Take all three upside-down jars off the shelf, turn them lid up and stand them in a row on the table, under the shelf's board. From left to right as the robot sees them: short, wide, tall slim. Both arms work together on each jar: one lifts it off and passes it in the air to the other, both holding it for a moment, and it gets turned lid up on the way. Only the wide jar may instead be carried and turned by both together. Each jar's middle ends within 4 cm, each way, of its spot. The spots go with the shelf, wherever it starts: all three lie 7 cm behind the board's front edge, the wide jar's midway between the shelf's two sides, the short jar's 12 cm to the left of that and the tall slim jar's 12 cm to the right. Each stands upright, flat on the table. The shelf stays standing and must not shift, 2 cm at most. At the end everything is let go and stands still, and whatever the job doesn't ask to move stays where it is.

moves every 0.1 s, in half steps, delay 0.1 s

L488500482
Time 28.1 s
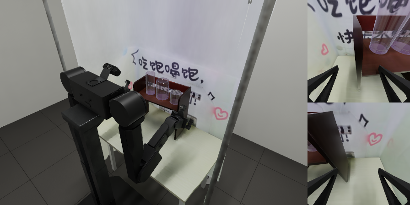C535 R553690484561537570575501434099e486702389 L463688560560533573577499436099e380702477

L478500464
L467490442
L465480435
L480448441500498500500
L496428450497498501500
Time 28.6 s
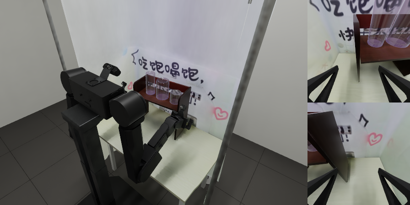C535 R553690484561537570575501434099e486702389 L457687551559536572577499437100e376702471

L516394468501498498500
L529374484503496499500
L541362492502496495500
L541366492502498495500
L548388499502498496500e610484592
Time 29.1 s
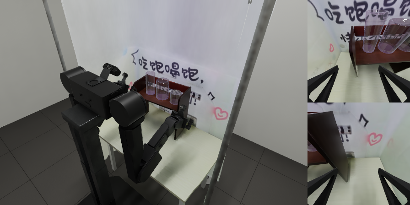C535 R553690484561537570575501434099e486702389 L460666545554543572579501439100e391703478

L559404510e607474590
L567436516503502497492
L563468521498500499492
L554490517
L542494514
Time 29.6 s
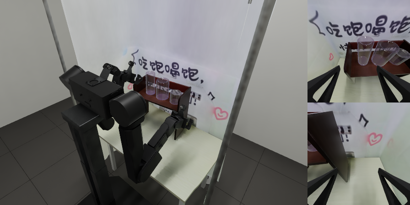C535 R553690484561537570575501434099e486702389 L472649548555541573580500440091e412699494

L536492513e520486529
L530496511e514486528
L526496509
L516498514
L516496514
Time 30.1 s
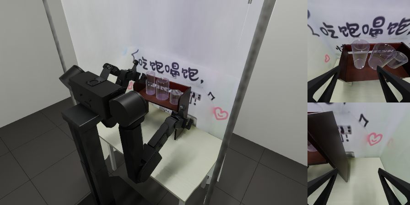C535 R553690484561537570575501434099e486702389 L479648549555542572580499439091e417696498

L517496512
L518496510e506490520
L518496508e504490521
L512498507
L503500508
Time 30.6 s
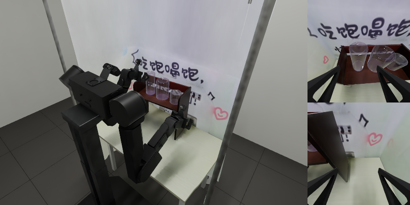C535 R553690484561537570575501434099e486702389 L483647551555542572580498439091e418695501

L500500504
L500500504
L500500504
L500500504
hold
hold
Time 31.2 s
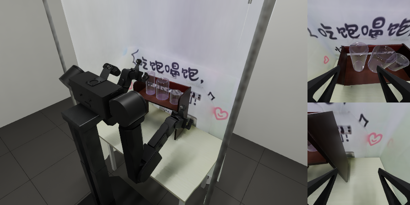C535 R553690484561537570575501434099e486702389 L483647551555543572580499440091e418695501

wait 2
L510508513
L517518525
L527534538
L531540544
L521530531e489494519
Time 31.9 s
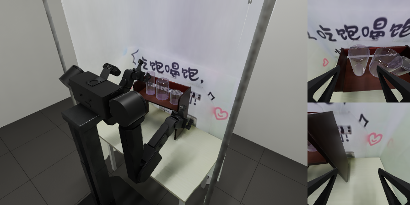C535 R553690484561537570575501434099e486702389 L487650556554540573580501440091e418694503

L516526529e490492524
L518518528
L522520520
L519518517
L517514516
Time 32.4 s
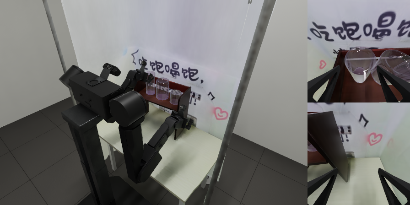C535 R553690484561537570575501434099e486702389 L491655563553542574581501441091e417693506

L512514516
L510512513e493492516
L509510510e492492518
L510508511
L515510506
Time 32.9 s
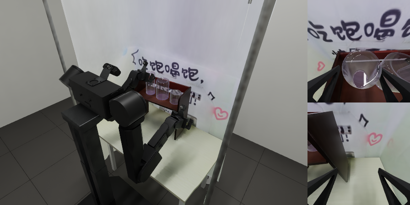C535 R553690484561537570575501434099e486702389 L493657567553542574581501441091e416691509

L513510506
L510506502498502499460
L505504498498502499460
L503502497496502498460
L503502497496502498460
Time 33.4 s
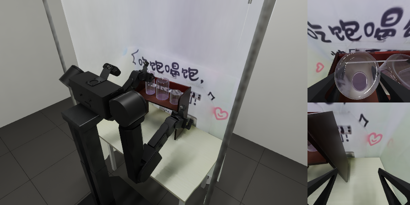C535 R553690484561537570575501434099e486702389 L495658569553542574581501441065e417691510

L503502497498502499460
L503502497498502499460
hold
hold
hold
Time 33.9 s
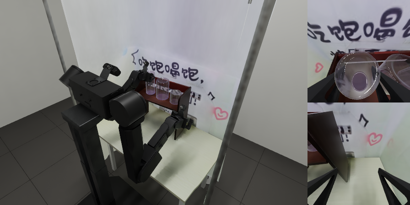C535 R553690484561537570575501434099e486702389 L495658569554542573580501441065e417691510

hold
L498494495
L496486489
R496500498502500501500 L485476474499500497490
R493500497505498504500 L476470459501500494490
R481500494511498509500 L471466441501502487490
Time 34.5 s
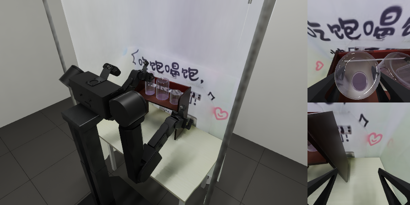C535 R553690484560537571576502435099e485702388 L494657567554544572580499440065e417691510

R475500487515498511500 L466476428499502487490
R476502485513498510500 L472484433500502489490e482518470
R474500484513498510500 L473482431500504489490e482518470
R470496483518498514500 L467482431500502489490
R462498481519498517500 L459486425499500487490
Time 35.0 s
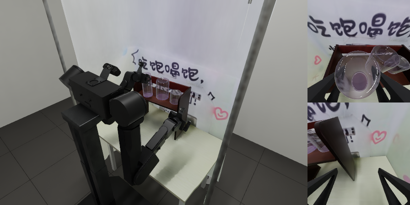C535 R547690483555533577577517438099e480702385 L487653553558542570579492439065e414695503

R459500478521496518500 L468492418496504483490
R458498477525496518500 L471494417494504478490
R470500478518498514500 L475496437495502482490
R464502482519498517500 L484506443494504480490e466516457
R456496485528496521500 L490514448492504473490e454516456
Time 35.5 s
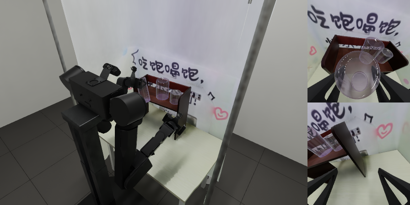C535 R538690479546525585575539447099e470701379 L481655537564538566576478439065e408701489

R449506486529494524500 L500534445487508470490
R451512492527496523500e463488469 L497550457484506471490
R455512502526496525500e475490478 L503550462485506469490e433510444
R446522513524490526500 L505550463485506469490e431506452
R447524516526490525500 L505554463486506472490
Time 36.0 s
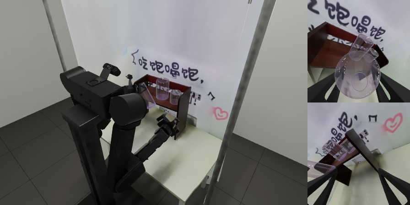C535 R527688478539508592568565466099e462699374 L483662527578523559561449439065e396704476

R446526518527492527500 L504560467483506473490
R446530518525492528494 L504562471483506475490
R446528518525492528494e494494489 L500560480484502476490
R446524518527492527495e504496486 L501554483483502473490e450492476
R440526517524488524500 L500554485483504475490e452492485
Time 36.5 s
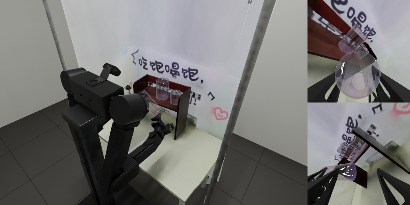C535 R515689483533489594553584492093e457698374 L486672518586505551537425445065e384703464

R448532514522490525500 L499548487488506477490
R447530516523490528500 L498546490485504474490
R445528520525492528500e507502505 L497548492483504473490
R448526519524492526500e514504504 L499548493484504476490
R460526515511490514500 L496540498491502490490
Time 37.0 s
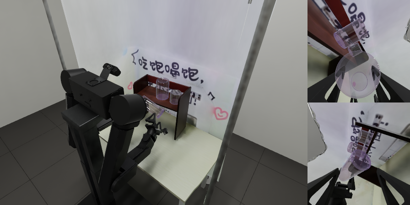C535 R503691486531470591535592518092e456698374 L488679514588485546508411454065e377702461

R475524511508494512494 L497540497490502489490e485498509
R476510509514496513495 L496528494488504477490e488498512
R477508512509496508500e524506504 L501534492492506488490
R488508512504498506500e529504499 L505534489491504490490
R492502508 L502518490493504486490
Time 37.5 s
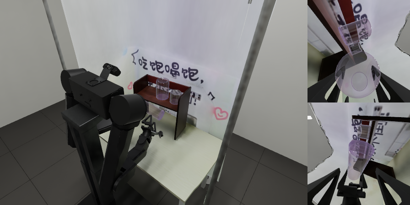C535 R497694488531464588525593529087e458699375 L487686513586475545493408463065e375702461

R503504503 L505522489492504488490
R498502504 L506518492494504489490
R498502504 L508514492494504489490
Re524500495 L508510492493504486490
Re527500492 L506510492493502486490
